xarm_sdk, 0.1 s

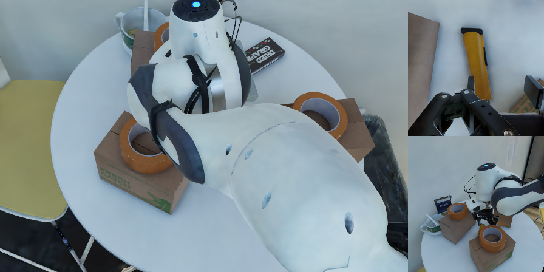R 621 73 83, 5 -13 -99, -99 -13 -4, 62. Camera 152 183 824, 50 -14 -85, -7 -99 12
arm.set_servo_cartesian([620.9, 72.9, 83.0, -177.9, -7.6, -82.7])
arm.set_gripper_position(599)

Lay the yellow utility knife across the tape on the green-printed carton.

arm.set_servo_cartesian([636.1, 73.9, 66.2, -176.8, -7.7, -77.9])
arm.set_gripper_position(601)
